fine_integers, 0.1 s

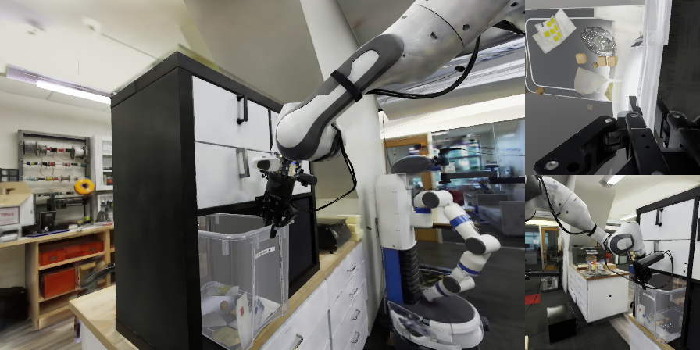R 704 16 271, 34 -4 -94, -94 6 -34, 17. Camera 370 518 398, 57 -82 5, -82 -57 -6
70420,1611,27058,-19787,21092,-3837,1691

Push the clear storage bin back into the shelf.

71848,1990,27238,-19939,20918,-3550,0
